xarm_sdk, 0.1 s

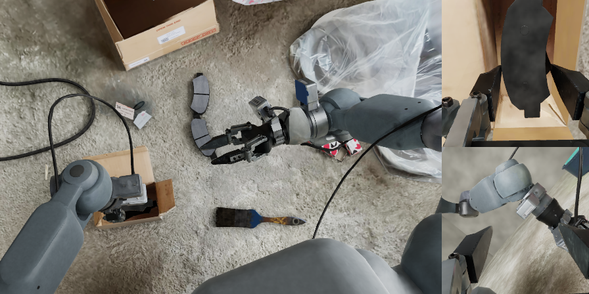R 340 -35 291, 0 99 17, 66 13 -74, 66. L 349 182 70, 0 -7 -100, -97 22 -1, 47. Camera 108 32 1445, 20 -8 -98, -36 -93 0
right.set_servo_cartesian([340.3, -34.8, 290.7, -77.1, -40.4, -8.5])
right.set_gripper_position(557)
left.set_servo_cartesian([349.3, 181.7, 69.6, -179.4, -3.8, -103.0])
left.set_gripper_position(396)

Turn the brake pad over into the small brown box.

right.set_servo_cartesian([340.3, -34.9, 290.9, -77.2, -40.4, -8.5])
right.set_gripper_position(571)
left.set_servo_cartesian([348.0, 181.8, 63.3, -180.0, -0.9, -102.8])
left.set_gripper_position(16)
